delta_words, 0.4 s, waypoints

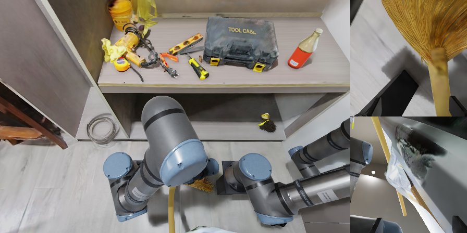R 397 915 19, -85 -29 -45, 34 34 -87, 88. L -2 1079 230, -51 86 7, 63 43 -64, 87. Camera 622, -1 87 50, 100 1 0

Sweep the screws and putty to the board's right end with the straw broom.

R right 0 tipaway 0 L left 3 up 12 away 4 ccw 1 open 1
